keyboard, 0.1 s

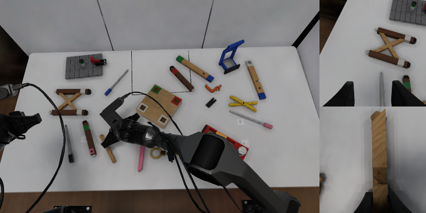R -178 845 303, -34 88 34, 71 1 70, 12. L -380 548 228, -22 73 65, 95 1 31, 33. Camera 861, -2 90 43, 100 2 0

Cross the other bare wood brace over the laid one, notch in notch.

R> x12 L> r1 s1
